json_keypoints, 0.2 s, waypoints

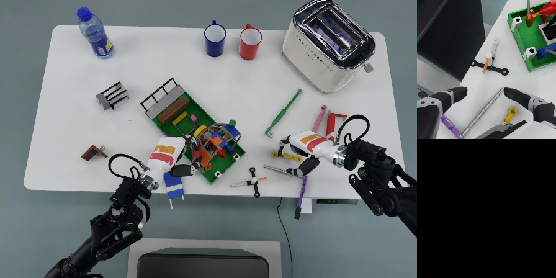R 391 -214 145, -32 50 -80, 88 47 -6, 42, tips -8 100 205, -9 164 210, -16 119 145, -37 123 145, -55 128 144. L 391 26 179, 9 -78 -62, 99 2 11, 17, tips -16 125 183, -11 171 183, 1 134 131, 21 141 129, 39 150 128. Camera 182 -12 1023, 29 1 -96, 4 -100 0
{"right": {"points": [429.3, -274.2, 240.9, 363.4, -228.3, 146.5, 417.7, -199.4, 142.9], "thumb": [-7.5, 99.9, 205.1], "index": [-9.0, 164.0, 209.9], "middle": [-16.1, 119.1, 145.0], "ring": [-36.5, 123.4, 144.8], "little": [-55.0, 128.1, 144.2]}, "left": {"points": [380.8, 119.4, 253.3, 409.7, 26.6, 180.6, 373.0, 25.7, 176.5], "thumb": [-16.4, 125.0, 183.4], "index": [-10.6, 170.6, 182.8], "middle": [1.1, 134.2, 130.9], "ring": [20.6, 141.0, 129.4], "little": [38.6, 150.0, 128.4]}}

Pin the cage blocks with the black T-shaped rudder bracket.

{"right": {"points": [433.2, -253.4, 212.7, 355.2, -212.2, 124.7, 413.4, -179.1, 114.6], "thumb": [-7.5, 100.1, 205.1], "index": [-9.0, 163.8, 209.9], "middle": [-16.1, 119.1, 144.8]}, "left": {"points": [380.6, 119.5, 253.5, 401.0, 26.6, 179.6, 381.2, 26.1, 177.5], "thumb": [-16.3, 124.7, 183.4]}}
